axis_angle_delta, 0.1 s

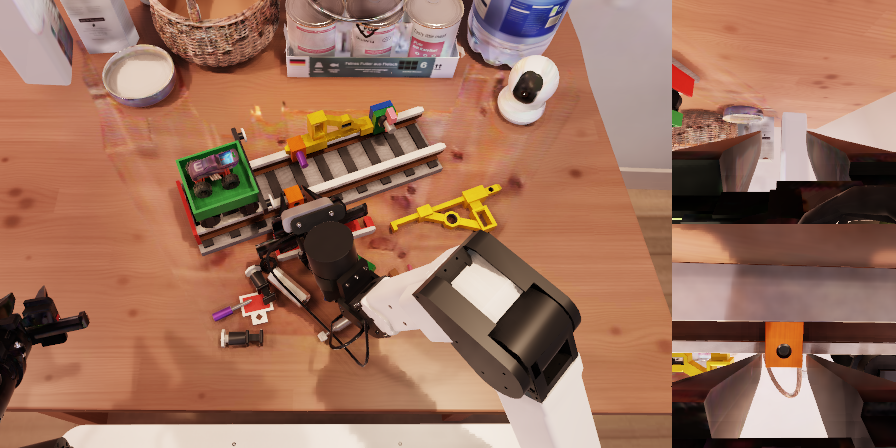R 412 47 50, 88 40 -27, -42 91 -1, 33. L 205 350 151, 79 20 -58, -25 97 0, 35. Camera 3 -4 784, 45 -2 -90, 2 -100 3

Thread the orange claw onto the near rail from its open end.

right position: -0.5 -0.3 0.3; rotation: 0.52 -0.85 0.06 0.1; gripper: 3.2
left position: 0.0 0.0 0.0; rotation: -0.07 0.87 0.49 0.1; gripper: 3.4
